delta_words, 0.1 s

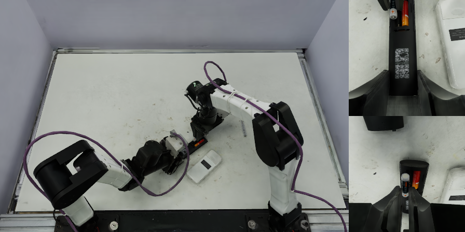R 87 907 461, 3 100 2, 62 0 -79, 8. L 11 928 388, 70 46 54, 61 0 -79, 40. Camera 947, 0 86 51, 100 0 0

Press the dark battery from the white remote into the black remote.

R down 7 near 4 tipnear 1 ccw 1 close 8 L left 16 down 23 near 11 tipnear 3 tipleft 4 close 20
